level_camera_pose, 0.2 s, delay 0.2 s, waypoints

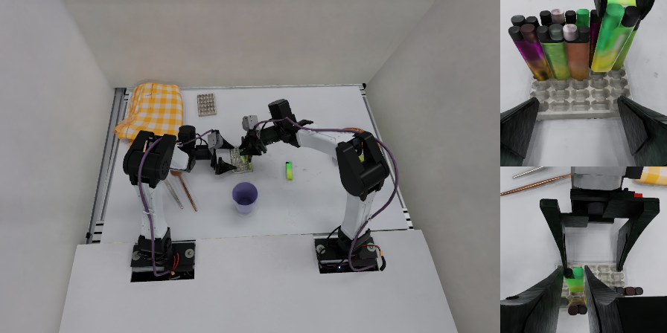R -18 798 487, -93 35 -14, -17 -4 99, 21. L -55 890 513, 98 17 14, 14 0 -99, 90. Camera 917, 1 88 47, 100 -2 0
R496700372407535486483496599021 L486722378598517514514500401090

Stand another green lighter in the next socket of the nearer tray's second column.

R496701372408537487484497599009 L486725378597520515516498401090
